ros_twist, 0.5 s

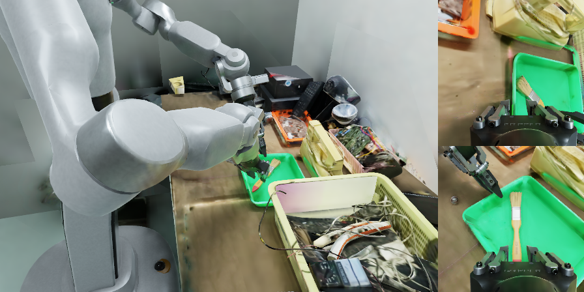R 430 -119 30, 39 38 -84, 69 -72 0, 30. L 484 -7 32, 19 -58 -79, -10 -81 58, 28. Camera 152 -798 600, 20 82 -54, 97 -23 0

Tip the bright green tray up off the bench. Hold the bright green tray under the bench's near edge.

right_twist: {linear: {x: 0.005, y: 0.003, z: -0.036}, angular: {x: 0.00, y: 0.01, z: 0.01}}
right_gripper: {position: 0.000}
left_twist: {linear: {x: 0.003, y: -0.019, z: -0.020}, angular: {x: 0.00, y: 0.00, z: -0.01}}
left_gripper: {position: 0.000}
